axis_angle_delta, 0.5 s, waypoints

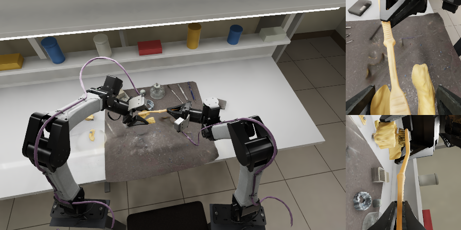R 383 -26 175, 25 96 -10, 22 4 97, 5. L 353 76 170, 3 -82 -58, -100 -7 4, 62. Camera -120 -38 924, 54 0 -84, 3 -100 2

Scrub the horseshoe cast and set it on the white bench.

right position: -2.6 -2.1 -0.1; rotation: -0.36 0.85 -0.39 2.4; gripper: 0.0
left position: 0.1 -0.2 -0.1; rotation: -0.18 0.82 0.54 3.5; gripper: 2.2
